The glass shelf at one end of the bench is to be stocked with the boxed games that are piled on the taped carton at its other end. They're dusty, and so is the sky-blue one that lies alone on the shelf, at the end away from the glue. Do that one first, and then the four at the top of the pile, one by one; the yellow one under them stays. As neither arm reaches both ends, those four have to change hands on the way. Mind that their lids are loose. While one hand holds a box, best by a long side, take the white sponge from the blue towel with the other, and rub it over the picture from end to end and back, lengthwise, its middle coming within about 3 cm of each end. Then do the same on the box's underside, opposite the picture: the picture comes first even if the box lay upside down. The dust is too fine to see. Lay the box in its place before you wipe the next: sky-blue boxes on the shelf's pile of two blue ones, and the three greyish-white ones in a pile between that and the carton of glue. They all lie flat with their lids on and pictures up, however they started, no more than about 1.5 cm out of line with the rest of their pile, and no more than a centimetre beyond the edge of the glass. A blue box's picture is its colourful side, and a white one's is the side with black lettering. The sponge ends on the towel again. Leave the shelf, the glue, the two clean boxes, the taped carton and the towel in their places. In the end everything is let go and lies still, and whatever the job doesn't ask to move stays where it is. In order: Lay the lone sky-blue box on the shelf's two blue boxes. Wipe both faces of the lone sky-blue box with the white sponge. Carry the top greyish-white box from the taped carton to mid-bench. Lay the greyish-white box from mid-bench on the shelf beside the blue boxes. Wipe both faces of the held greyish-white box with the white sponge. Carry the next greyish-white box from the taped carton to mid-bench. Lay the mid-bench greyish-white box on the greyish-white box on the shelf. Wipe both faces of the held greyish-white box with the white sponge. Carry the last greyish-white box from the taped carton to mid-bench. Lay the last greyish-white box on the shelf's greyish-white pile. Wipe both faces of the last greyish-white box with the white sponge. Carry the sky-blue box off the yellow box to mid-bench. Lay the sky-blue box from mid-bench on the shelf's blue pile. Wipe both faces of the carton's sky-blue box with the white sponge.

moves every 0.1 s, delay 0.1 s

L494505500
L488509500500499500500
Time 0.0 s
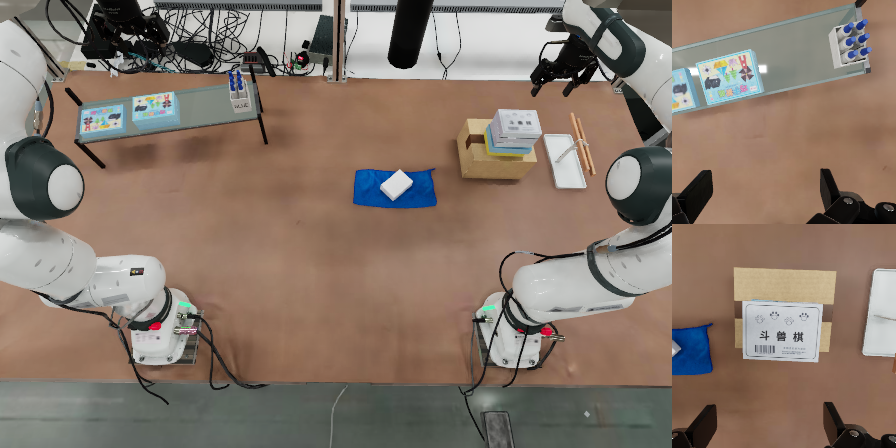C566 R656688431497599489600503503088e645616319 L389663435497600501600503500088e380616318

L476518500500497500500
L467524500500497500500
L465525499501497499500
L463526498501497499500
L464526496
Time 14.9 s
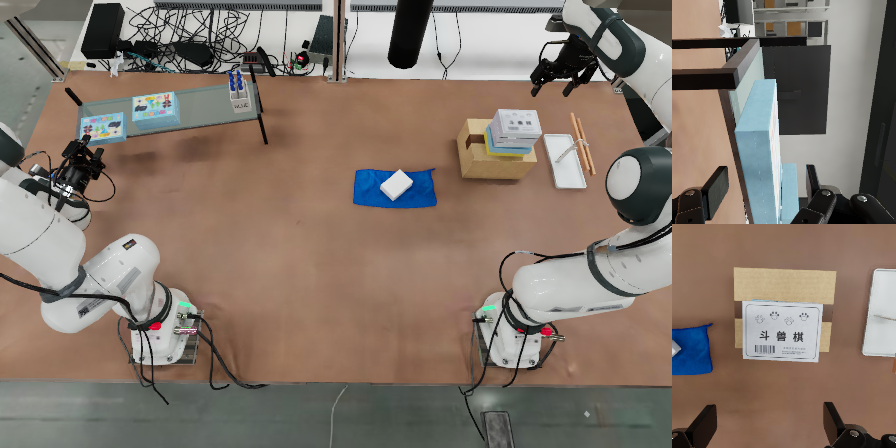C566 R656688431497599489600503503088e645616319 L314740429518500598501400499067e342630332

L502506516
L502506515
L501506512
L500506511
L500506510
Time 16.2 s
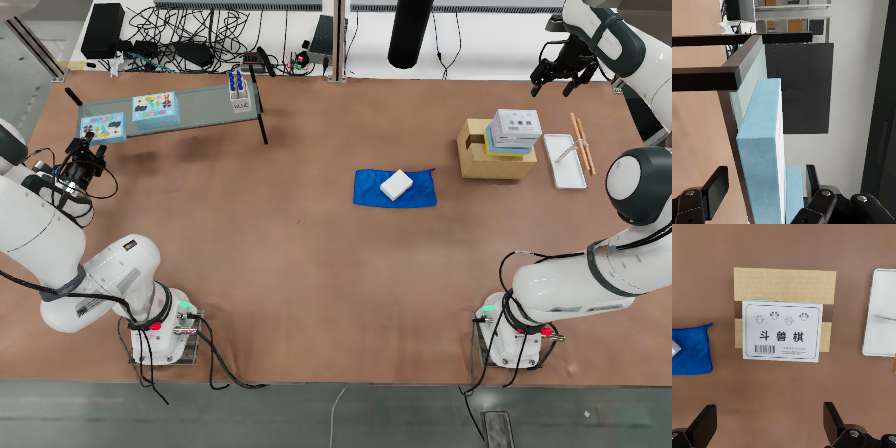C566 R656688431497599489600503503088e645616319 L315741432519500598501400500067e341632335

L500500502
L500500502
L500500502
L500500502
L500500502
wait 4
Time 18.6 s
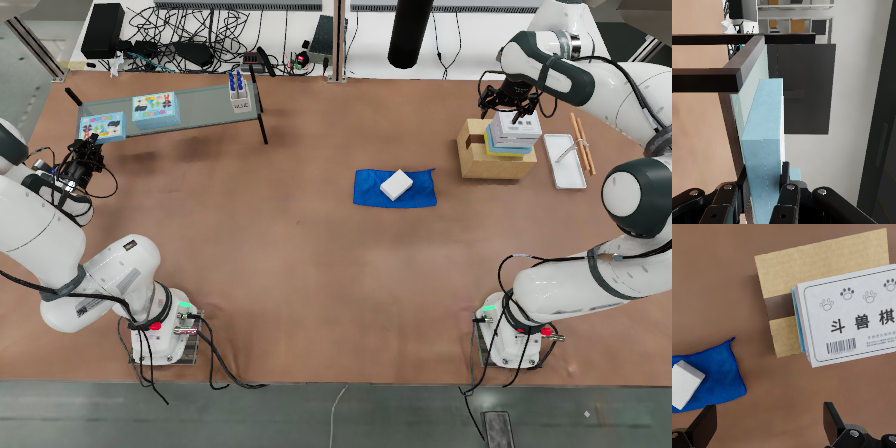C566 R628712428499600491598499478088e640615317 L314740433519501598499400501026e342631334

R460525485503512501500 L506451486501501501490
R460525485503512501500 L513450482501503501490
R460525486502512501500 L519451480500504501490
R460526487502512501500 L531458480500506502490
R459527488502513501500 L541464481499507502490
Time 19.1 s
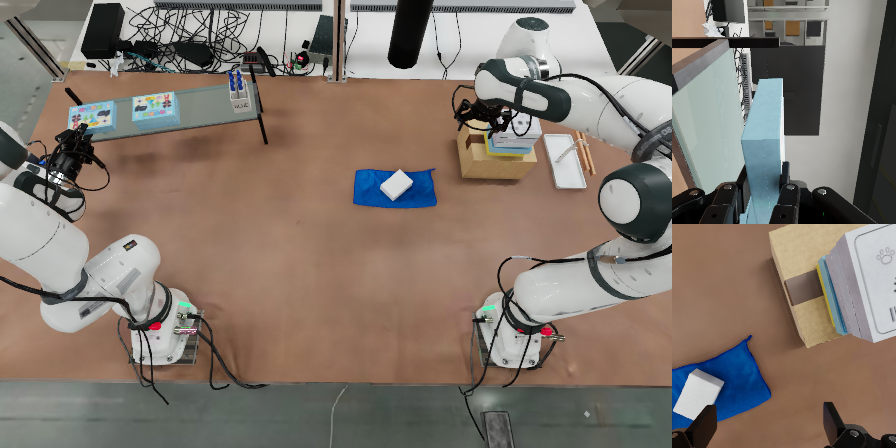C566 R614723424499600494594499465088e638615317 L314727433519499598498400500026e349625328

R459529490502513501500 L549470483499508502490
R459530491502512501500 L556478485499510501490
R460530491501512500500 L560484487499511501490
R461530492501512500500 L561488488499511501490
R472522495501509500500 L547490488499509502490
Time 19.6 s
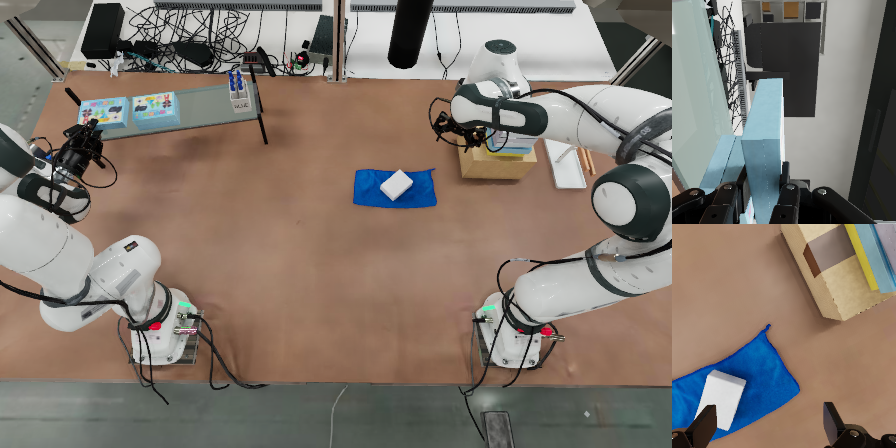C566 R599733420498600496588500452088e636616319 L329721431527500596498400500026e358619322

R473522496502508500500 L547491488500509502490
R473522496502509499500 L548491487500509502490
R468525494502510499500 L554491487500511502490
R474521495502508499500 L546491487501509503490
R473522495502508498500 L548490487501510503490
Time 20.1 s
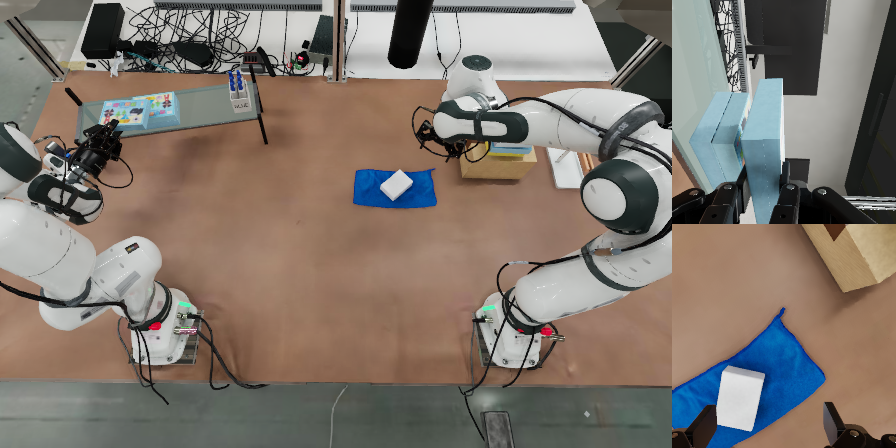C566 R587742418497600497582500443088e633618324 L344721431535500594497400501026e362618320

R473524495502508498500 L549490486502510504490
R469526495502510498500 L555490485502511504490
R474521496502507499500 L545490485502509504490
R474521497502507499500 L546490485502509504490
R473521498502508499500 L547489484502509504490
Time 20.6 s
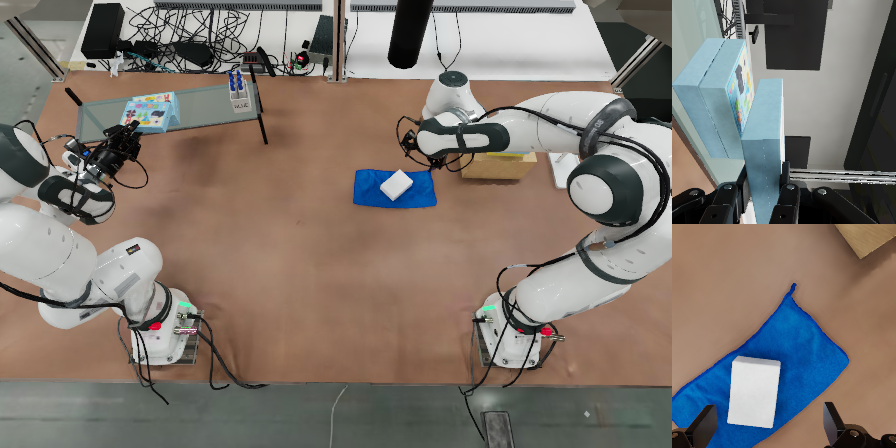C566 R577750415498600498576500435088e629620329 L359721430544501590497400502026e366617319

R470523498502509498500 L553490484503510504490
R475518500502507498500 L544490485503508504490
R478514501502505499500 L544490484503508504490
R483511503502504499500 L545490484503508503490
R486509504502504499500 L550489484503509503490
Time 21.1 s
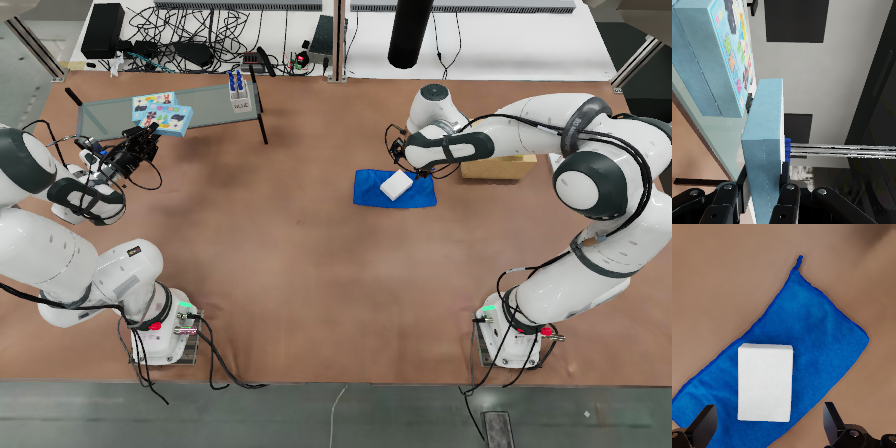C566 R568758413499600499570500429088e625623333 L376721428553501584497400503026e369616318

R489506504501503499500 L541489485503507503490
R492503504 L541489485504507503490
R495501505 L542489484504506503490
R497500505 L547490484504507503490
R497499504 L539490485504506503490
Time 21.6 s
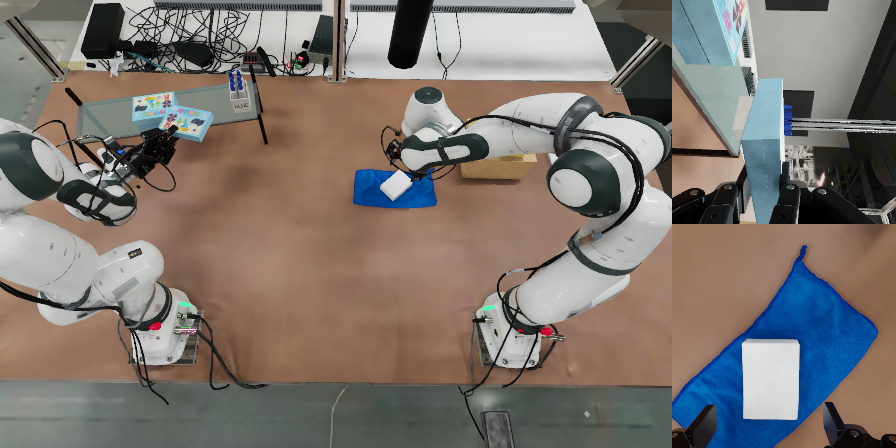C566 R566760413500600499569499427088e623624335 L390721425561501579498400504026e372616317

R498499504 L540489484504507503490
R498499503 L540490483504507503490
R498500502 L545490482504508503490
R498500502 L537490484504506502490
R498500501 L538490483504506502490
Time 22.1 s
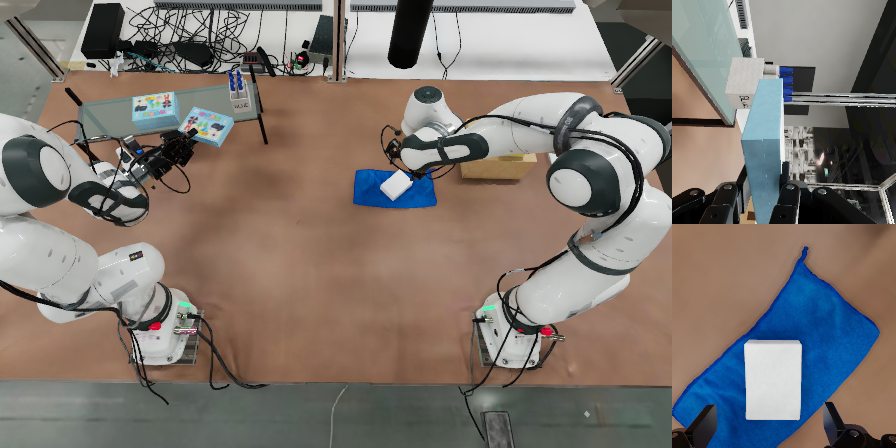C566 R566760414500600499568500427088e623624335 L405721422569501573498400503026e375615316

R498500501 L540490482504507503490
R498500501 L545491480504508503490
R498500501 L536491482504506503490
R499500501 L537491481504507503490
R498500501 L538492480503507503490
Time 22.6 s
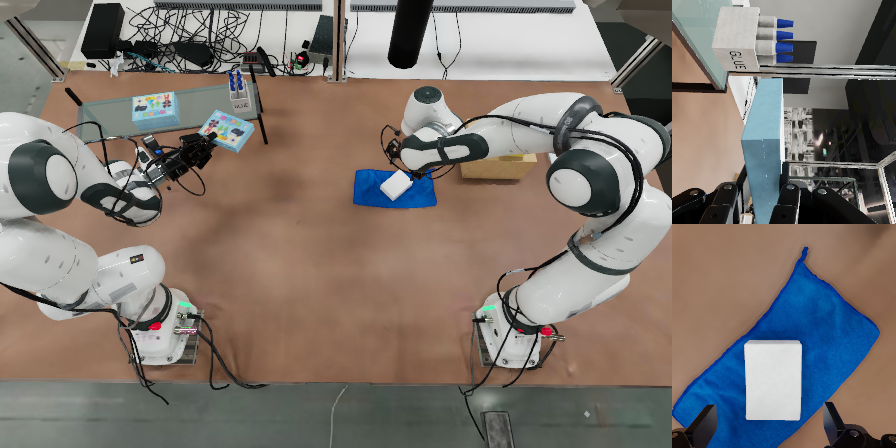C566 R566760414500600499568500427088e623624335 L420721419575500566498400503026e378615316

L543492479504508503490
L534492481504506503490
L535492480504507503490
L536493480504508503490
L541493478504509502490
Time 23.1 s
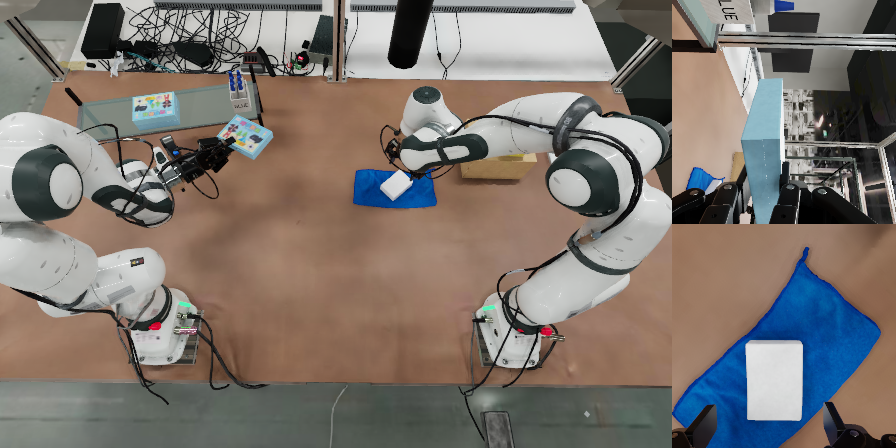C566 R565760414500600500568500427088e623624335 L434721414581500558498400504026e381615316

L532492482504507502490
L534493482504507502490
L536493483504508503490
L542493482504509503490
L534493486504507502490
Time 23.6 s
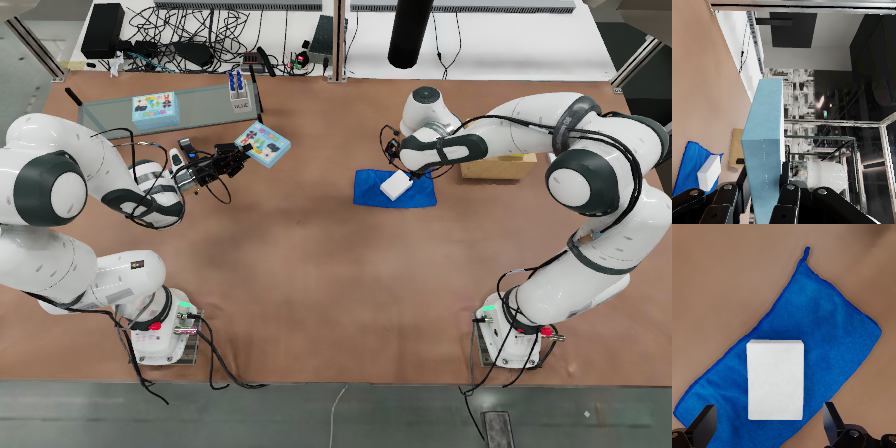C566 R565760414500600500568500427088e623625335 L448720408587500550498400504026e383615315

L535493485504508502490
L536495484504508501490
L541496482504509501490
L533497486503507501490
L535498486503508501490
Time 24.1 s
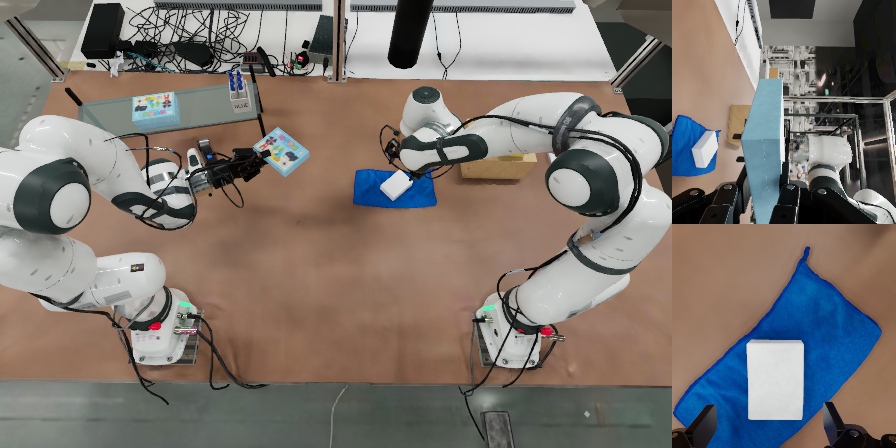C566 R565760414500600500568500427088e623625335 L462719401592501540499400503026e385615315

L537499486503509501490
L542499484503510500490
L534499487503508500490
L536500486502508500490
L537500485503509500490
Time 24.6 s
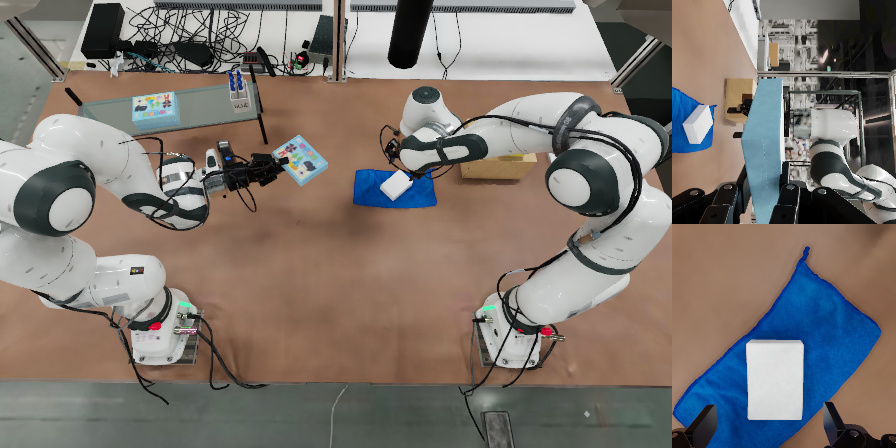C566 R565760414500600500568500427088e623625335 L475719395596501530500400503026e387616317

L542500483503510500490
L534500486503508500490
L532500487503508500490
L528500488503508500490
L527500488503507500490
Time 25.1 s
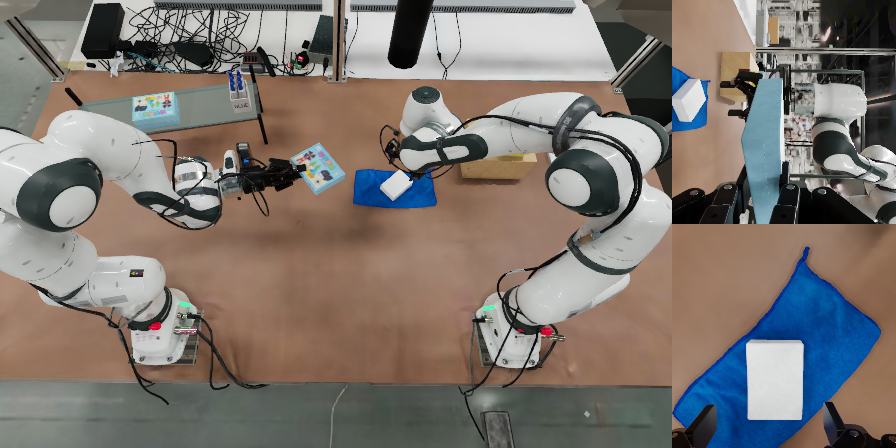C566 R565760414500600500568500427088e623625335 L488719389598501520500400503026e389617320

L525500489504507500490
L521501490504507500490
L516501492504506500490
L513501493504505500490
L511501493504505501490
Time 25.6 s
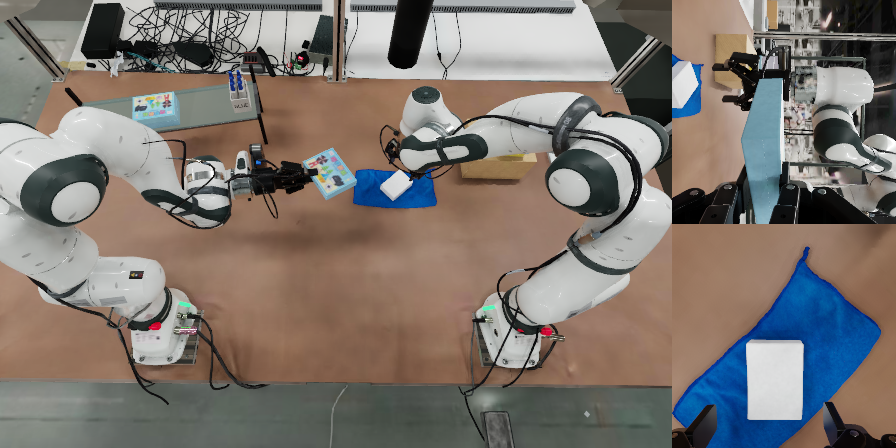C566 R565760414500600500568500427088e623625335 L496719386599500514500400504026e390618324

L510501493504505501490
L510500492504506501490
L510500492504506500490
L508500493504505500490
L506501494504505501490
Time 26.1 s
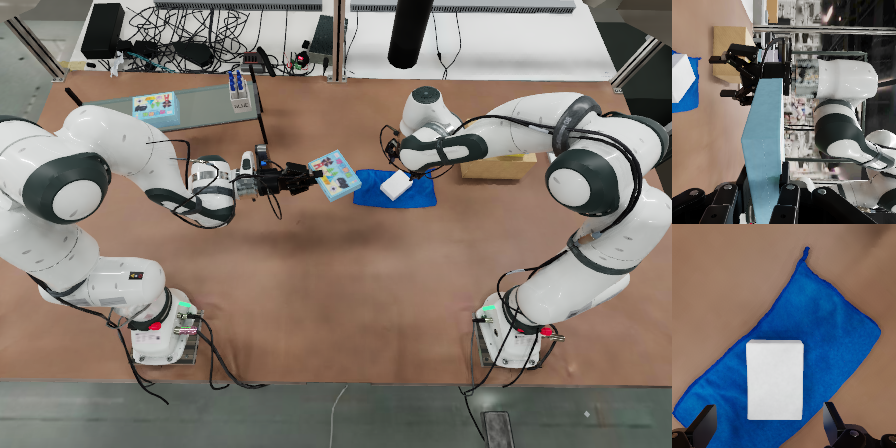C566 R565760414500600500568500427088e623625335 L499719384599500512500400504026e390618325

L503501495505504501490
L502501495505504501490
L501500495505504501490
L501500495504504501490
L501500496504504501490
L501500496504504501490
L501500496504504500490
L501500495504504500490
L501500495504504500490
L501500495504504500490
L501499495505504500490
L501499495505504500490
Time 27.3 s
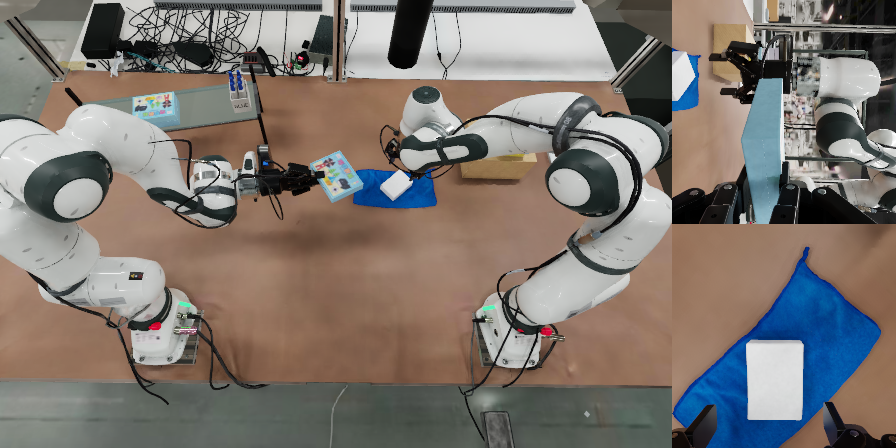C566 R565760414500600500568500427088e623625335 L500719384599500511500400504026e391619326

L500499497504503500490
L500499497503503500490
L499499497503503500490
L499499497503503500490
L499499498503502500490
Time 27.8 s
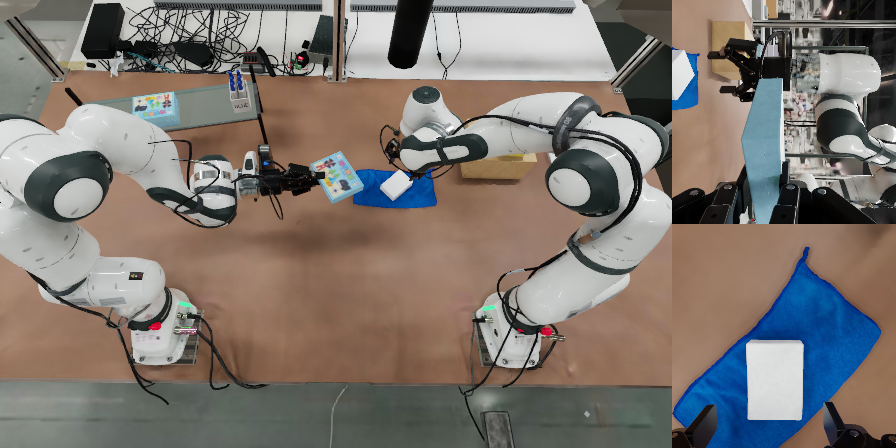C566 R565760414500600500568500427088e623625335 L501719383600501510500400503026e391619326

L499499498503502500490
L499499498503502500490
L499499498503502500490
L499499498503502500490
L499499498503502500490
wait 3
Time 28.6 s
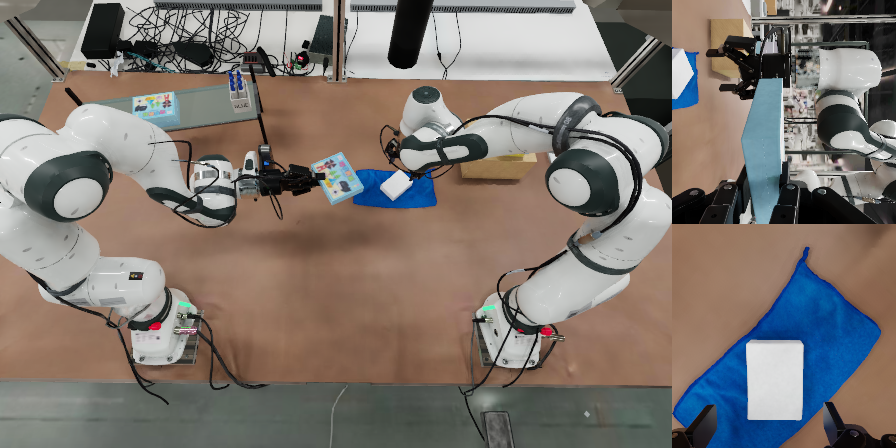C566 R565760414500600500568500427088e623625335 L501719383600501508501400501026e391619326

L498499501
L498499502
L498499501
hold
hold
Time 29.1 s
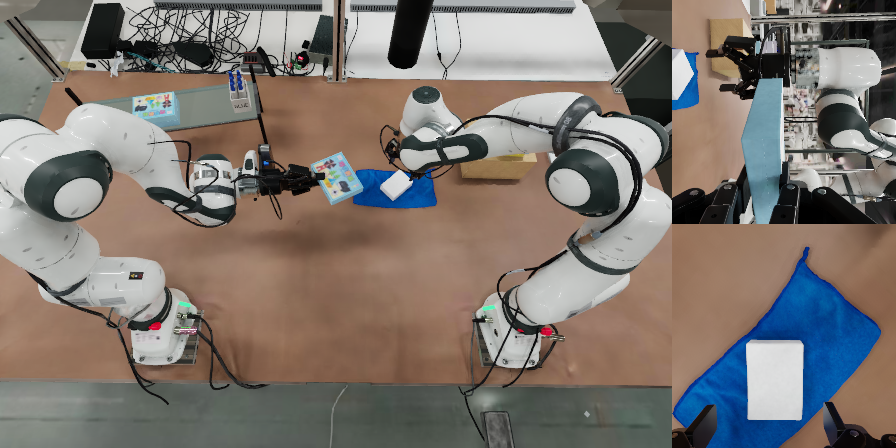C566 R565760414500600500568500427088e623625336 L501719383600501508501400500026e390619326

hold
R500507500
R500515499500501500500
R500527499
R499536499
R498538500
R498530501
R499525502
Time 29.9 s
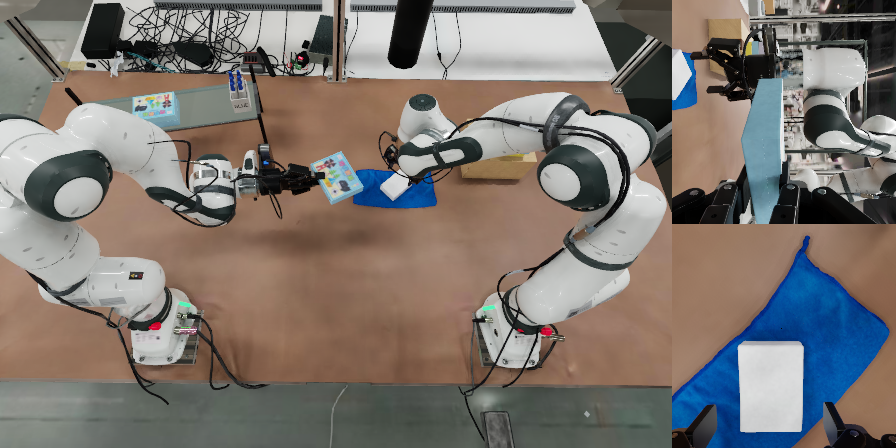C566 R565768413501600498568498427088e621627339 L501719383600500508500400500026e390619326

R500520503
R500517504502502501500
R500516504502502501500
R499515503
R499513503
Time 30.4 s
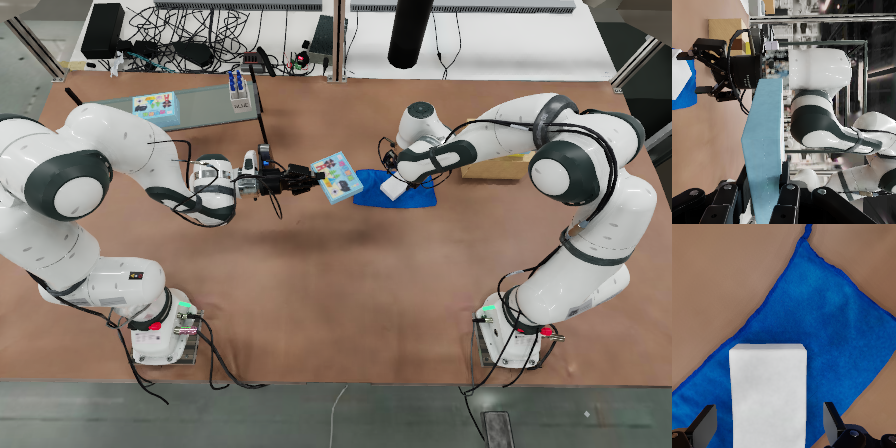C566 R565774413500600498567498426088e620630343 L501719383600500508500400500026e390619326

R499512503
R499512503
R499513503
R499511503
R499508503
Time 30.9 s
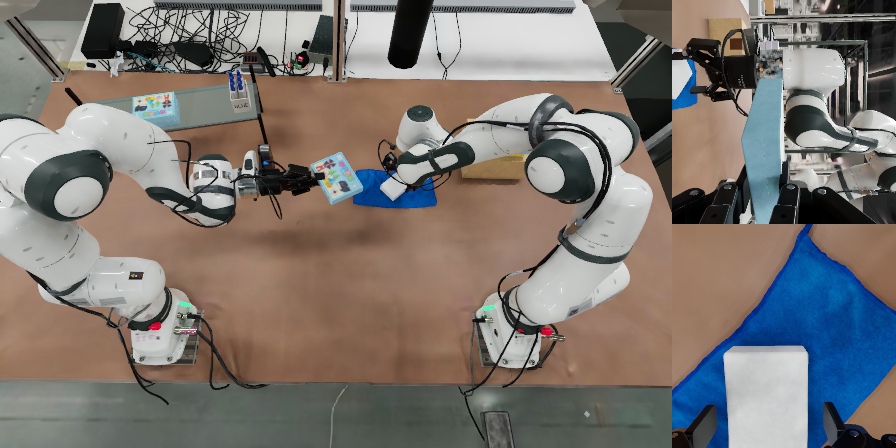C566 R565777413500600498567499426088e620631345 L500719383600500508500400500026e390619326

R499506503
R499504504
R499503504
R499503504
R499503504
R498503504
R498503504
R499503502
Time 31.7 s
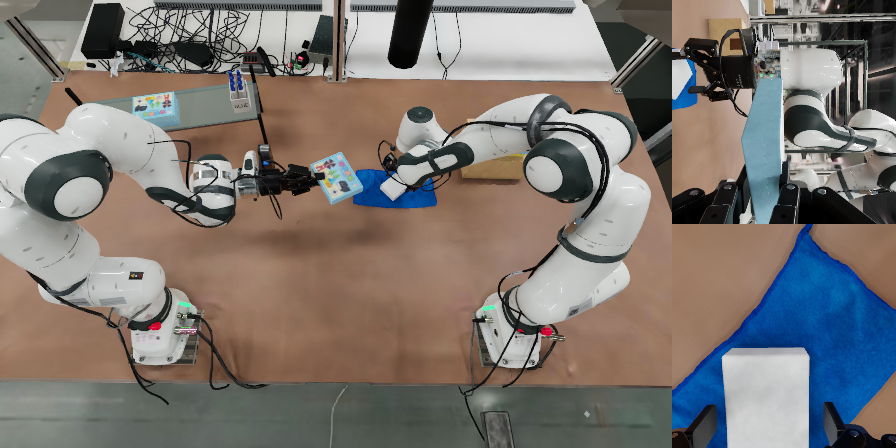C566 R565778413500600498567499426088e619632345 L500719383600500508500400500026e390619326

R499503502
R499503502
R499503502
R499503501
R499503501
R499503501
R499503501
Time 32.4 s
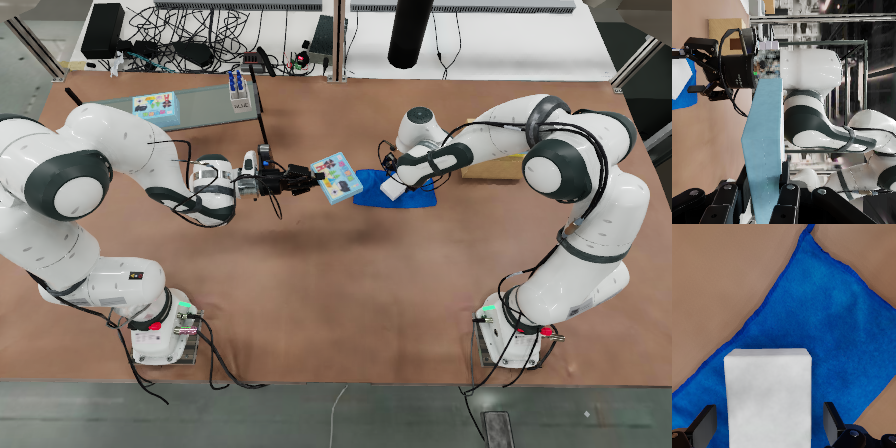C566 R565778413500600499567499426088e619632345 L500719383600500508500400500026e390619326

R500502501
R500502501
R499502501
R499502501
R499502501
R499502501
R500502501
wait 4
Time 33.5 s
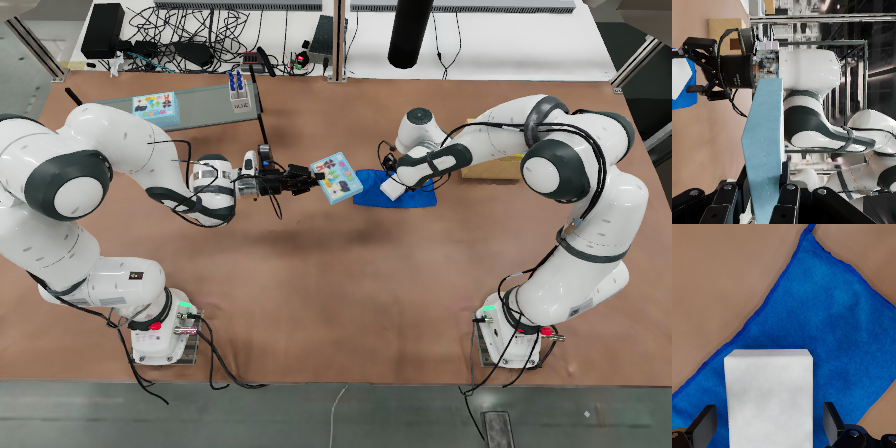C566 R565779414500600500567500426088e618632345 L500719383600500508500400500026e390619326

hold
R500500499500500500460
R500500499500500500460
R500500499500500500460
R500500500500500500460
R500500500500500500460
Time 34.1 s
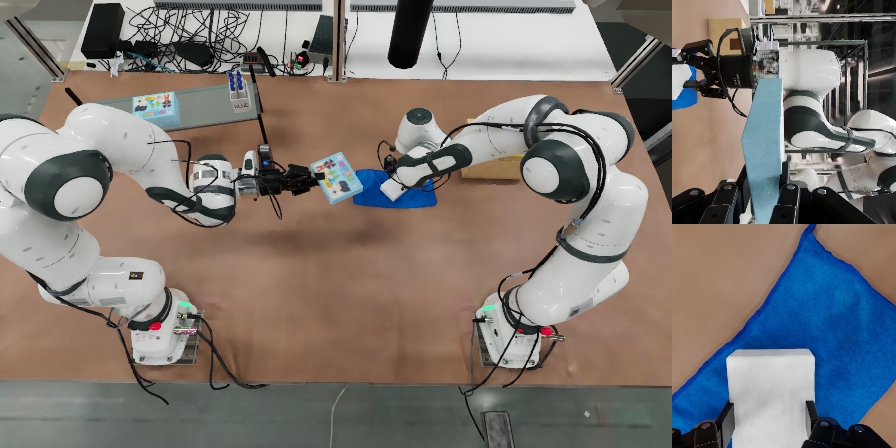C566 R565779413500600500567500426059e618632345 L500719383600500508500400500026e390619326

R500500500500500500460
R500500500500500500460
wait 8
R500493500
R500486499
R499466498500496500490
R499447497500492500490
R498427493500485500490
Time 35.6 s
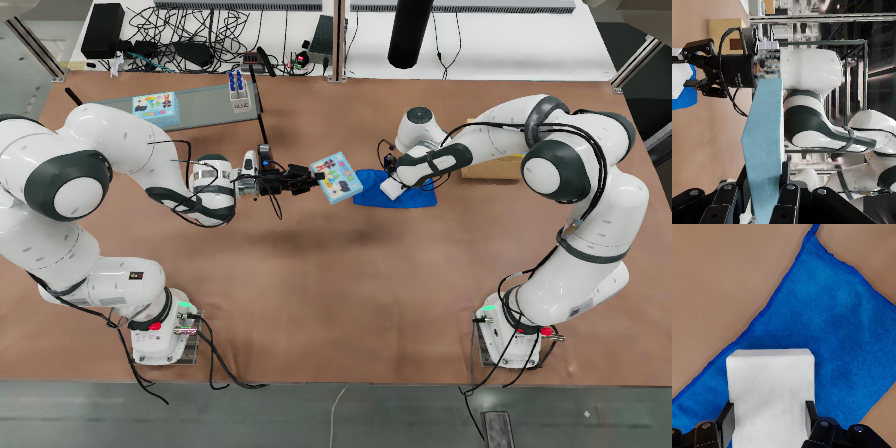C566 R565777414500600501567501426059e619631344 L500719383600500508500400500026e390619326

R497414489499480500490
R497409486498477500490
R497409484497476501490
R497412484497475501490
R496415485497475501490
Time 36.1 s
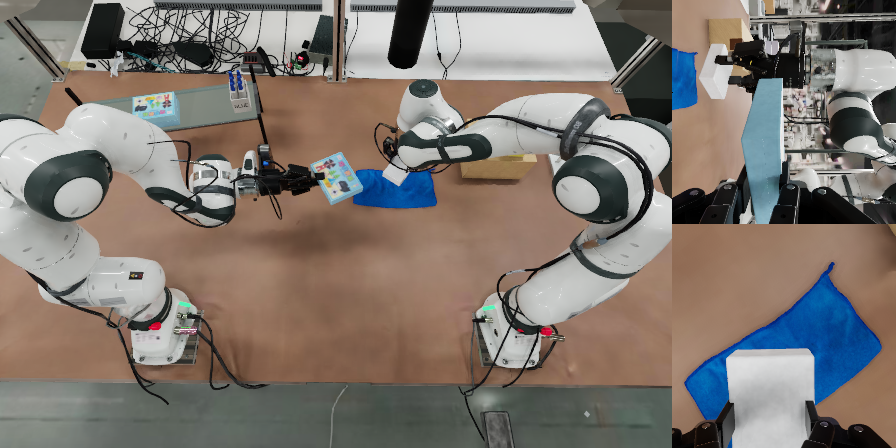C566 R562749414501600502583500444059e624622330 L500719383600500508500400500026e390619326

R495418484497474501490
R493419484497474501490
R489422480497473502490
R484425477496472502490
R477435470496471502490
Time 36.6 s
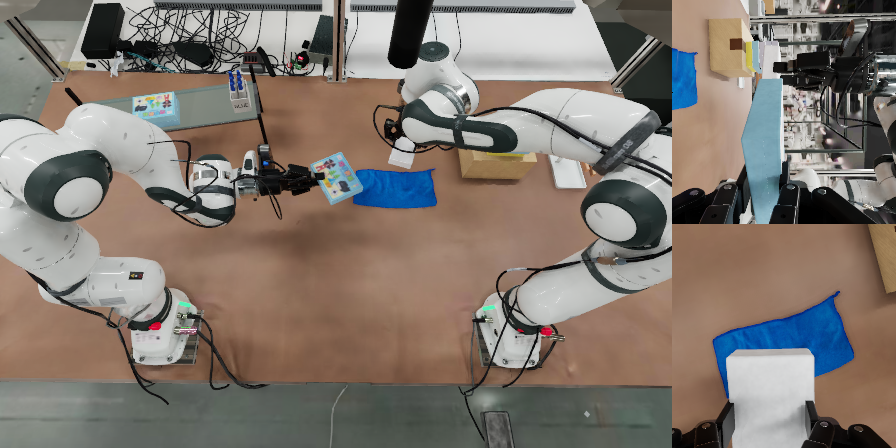C566 R560719411502600503596499472059e629617318 L500719383600500508500400500026e390619326

R470443464496471502490
R465459460496473502490
R462471457496475501490
R465480459496478501490
R465487459496479501490
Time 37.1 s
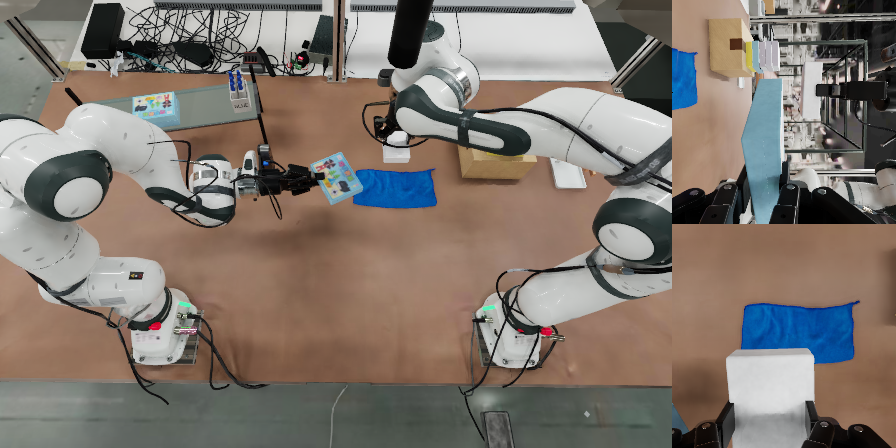C566 R548703401501600503600499503059e629615312 L500719383600500508500400500026e390619326

R466490460496480501490
R465493459496480501490
R473494468496485501490
R472497468496485501490
R471499467496485501490
